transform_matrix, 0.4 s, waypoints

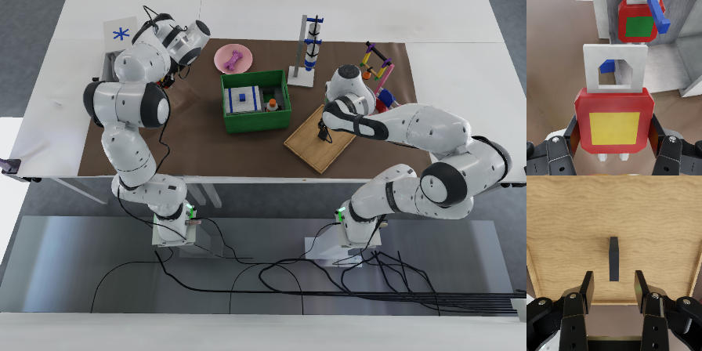R 331 -259 118, 0 0 -100, 74 -67 0, 44. L 546 472 143, -9 67 -74, 99 11 -2, 66. Camera -310 20 1193, 36 -1 -93, 1 -100 1
right matrix: 0.673 0.740 0.000 0.331 0.740 -0.673 -0.004 -0.259 -0.003 0.003 -1.000 0.118; gripper: 0.044
left matrix: -0.069 0.993 -0.093 0.546 0.738 0.114 0.665 0.472 0.672 -0.023 -0.741 0.143; gripper: 0.066

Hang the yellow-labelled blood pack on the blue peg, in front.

right matrix: 0.671 0.741 0.001 0.331 0.741 -0.671 0.002 -0.259 0.003 0.000 -1.000 0.118
left matrix: -0.048 0.992 -0.116 0.598 0.399 0.125 0.908 0.498 0.916 -0.002 -0.402 0.146; gripper: 0.026
